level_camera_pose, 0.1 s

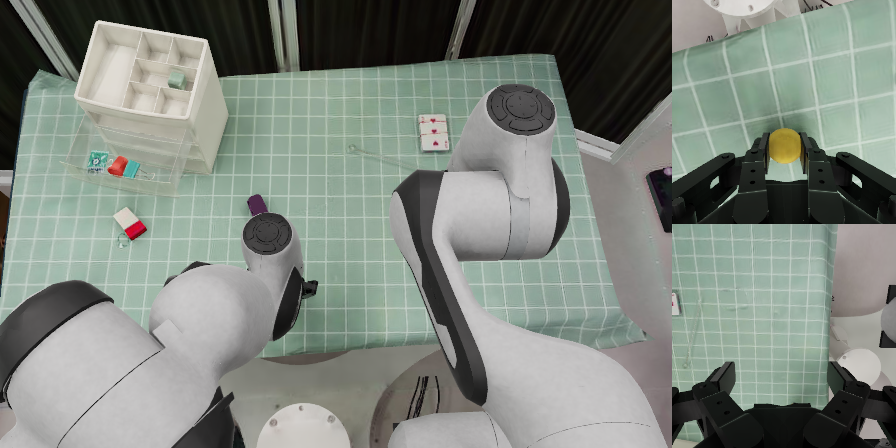R 191 854 339, -1 100 3, 2 3 -100, 85. L -83 1130 298, 1 100 0, -98 1 19, 26. Camera 1161, 1 93 36, 100 -1 0
R548713335499600503502503400085 L479782324501600500402501519026

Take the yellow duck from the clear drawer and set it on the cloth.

L479783324501600500402501519006
